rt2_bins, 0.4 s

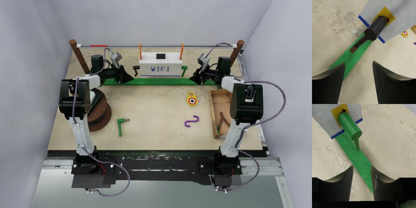R 485 -204 86, 52 76 -38, 82 -57 -2, 33. L 480 156 83, 42 -86 -31, -75 -51 41, 55. Camera -171 11 957, 48 -1 -88, 0 -100 1

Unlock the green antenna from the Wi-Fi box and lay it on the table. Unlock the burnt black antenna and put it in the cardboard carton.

0 128 128 129 128 128 128 161 128 128 128 128 128 128 97
